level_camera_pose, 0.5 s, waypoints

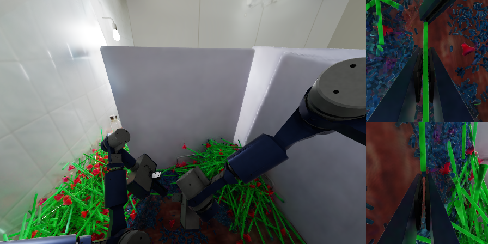R -7 545 320, -20 80 57, 5 -57 82, 3. L -89 530 325, 58 81 -8, 2 -11 -99, 5. Base. Camera 596, 0 49 87, 100 1 0
R498636330480580557505443582003 L478632331558581492502489401005 B500500500

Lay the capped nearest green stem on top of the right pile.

R497635329494582557505443582000 L478632331558581492502489401000 B501500500
